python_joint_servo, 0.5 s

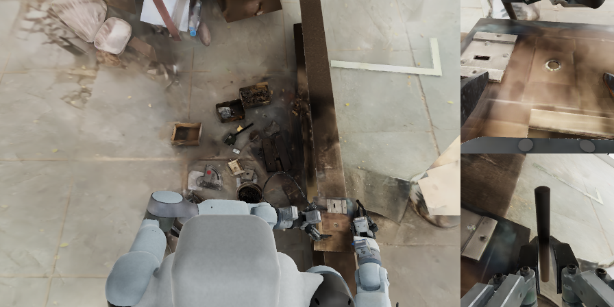R joints -109 65 54 102 2 7 -4, 347 -498 36, 91 -15 -37, 6 -86 50, 11. L joints 16 -88 73 -73 -48 3 1, 293 -379 13, 6 -90 -42, -100 -6 0, 101. Camera -41 -15 1315, 43 2 -90, 1 -100 -1
right.servo_j([-1.901, 1.129, 0.934, 1.776, 0.038, 0.121, -0.075])
right.gripper.move(0.011)
left.servo_j([0.279, -1.532, 1.267, -1.280, -0.836, 0.053, 0.025])
left.gripper.move(0.101)

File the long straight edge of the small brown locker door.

right.servo_j([-1.833, 1.113, 0.876, 1.775, -0.055, 0.060, -0.021])
right.gripper.move(0.000)
left.servo_j([0.297, -1.528, 1.238, -1.277, -0.806, 0.125, 0.042])
